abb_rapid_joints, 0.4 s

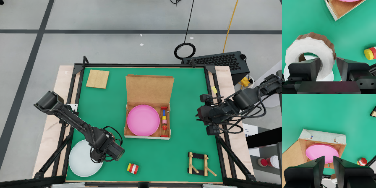R joints 28 55 60 -71 14 19, -60 -265 217, 2 48 -88, -100 -8 -6, 15. L joints -33 104 80 -66 0 92, -185 183 105, -1 0 -100, -58 -81 1, 34. Camera -284 9 1012, 40 1 -91, 1 -100 -1
T_ROB_R: MoveAbsJ [27.7,54.8,60.3,-70.6,13.5,19.5], vmax, fine, tool0;
T_ROB_R: g_MoveTo 14.8;
T_ROB_L: MoveAbsJ [-33.3,104.2,80.2,-65.6,-0.3,91.6], vmax, fine, tool0;
T_ROB_L: g_MoveTo 34.0;

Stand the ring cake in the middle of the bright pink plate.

T_ROB_R: MoveAbsJ [31.0,52.7,61.5,-73.6,15.3,27.5], vmax, fine, tool0;
T_ROB_R: g_MoveTo 15.6;
T_ROB_L: MoveAbsJ [-29.4,106.3,83.5,-66.8,-0.2,100.9], vmax, fine, tool0;
T_ROB_L: g_MoveTo 29.7;
